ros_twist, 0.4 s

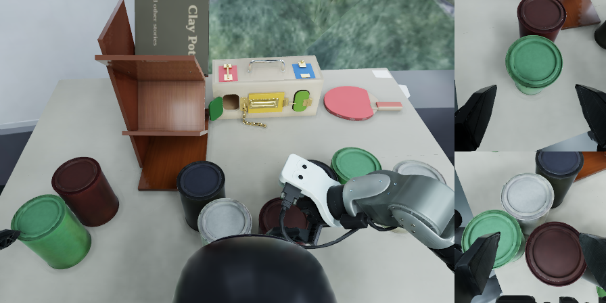R 270 -59 212, 27 66 -70, 92 -39 -1, 80. L 238 416 210, 69 -16 -71, -22 -98 1, 80. Camera 7 7 674, 65 4 -76, 3 -100 -3

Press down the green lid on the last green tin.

finished: true
